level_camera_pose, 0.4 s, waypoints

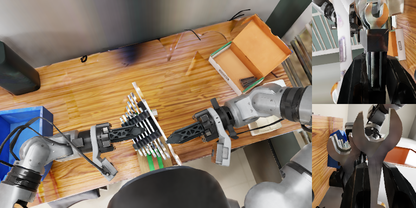R 30 519 94, -92 5 -38, 1 -99 -16, 17. L -34 552 121, 98 1 21, -4 98 17, 19. Camera 698, 0 95 31, 100 0 0
R508630273408505462501401484017 L492638280598501521496598517019

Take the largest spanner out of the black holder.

R507627273408504462503401484000 L491642280598502520495599516000
